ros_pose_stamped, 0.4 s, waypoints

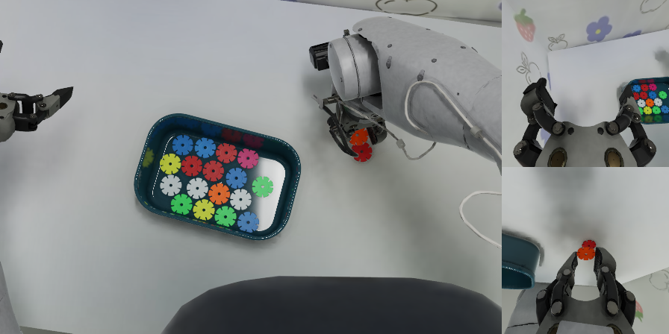R 441 -128 53, -10 -8 -99, 31 -95 4, 31. L 458 347 219, 79 -21 -57, -27 -96 -2, 121. Camera 187 30 1020, 19 1 -98, 5 -100 0
right_pose: {position: {x: 0.4414, y: -0.1284, z: 0.0526}, orientation: {x: 0.986, y: 0.155, z: -0.057, w: 0.031}}
right_gripper: {position: 0.0306}
left_pose: {position: {x: 0.4578, y: 0.3473, z: 0.2189}, orientation: {x: 0.878, y: -0.126, z: 0.458, w: 0.054}}
left_gripper: {position: 0.1206}

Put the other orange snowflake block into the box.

right_pose: {position: {x: 0.4295, y: -0.0889, z: 0.0926}, orientation: {x: 0.997, y: 0.027, z: -0.031, w: 0.058}}
right_gripper: {position: 0.0194}
